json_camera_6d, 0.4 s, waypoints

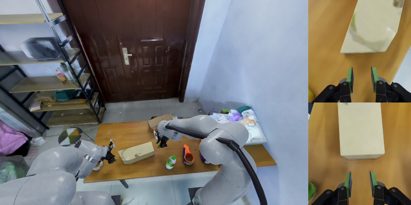R 35 370 1079, -47 72 50, -30 -67 68, 38. L -320 451 999, 44 54 71, 59 42 -69, 37. Camera 1118, -1 -70 -71
{"right": {"position": [0.035, 0.370, 1.079], "rotation": [-0.830, -0.172, -0.531, -0.297, -0.670, 0.681], "gripper": 0.038}, "left": {"position": [-0.320, 0.451, 0.999], "rotation": [0.672, -0.727, 0.138, 0.594, 0.418, -0.687], "gripper": 0.037}}

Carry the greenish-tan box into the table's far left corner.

{"right": {"position": [0.026, 0.403, 1.116], "rotation": [-0.835, -0.164, -0.525, -0.296, -0.672, 0.679], "gripper": 0.039}, "left": {"position": [-0.316, 0.482, 1.041], "rotation": [0.684, -0.716, 0.137, 0.590, 0.433, -0.681], "gripper": 0.037}}
